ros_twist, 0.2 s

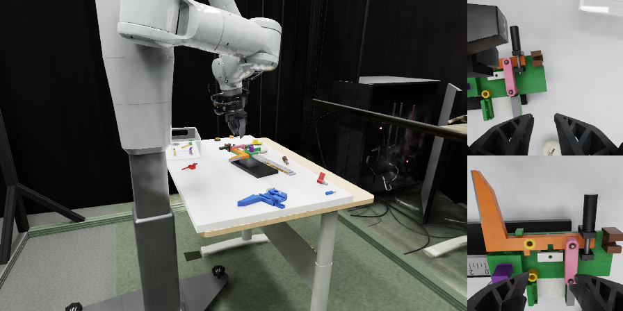R 342 172 131, 16 3 -99, -17 99 0, 39. L 376 267 187, -11 -9 -99, -6 99 -8, 17. Camera -75 -883 422, 33 89 -32, 94 -35 0

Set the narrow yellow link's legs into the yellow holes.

right_twist: {linear: {x: -0.003, y: 0.002, z: -0.002}, angular: {x: 0.01, y: 0.01, z: -0.01}}
right_gripper: {position: 0.040}
left_twist: {linear: {x: -0.150, y: 0.103, z: -0.002}, angular: {x: 0.18, y: -0.02, z: 1.17}}
left_gripper: {position: 0.016}
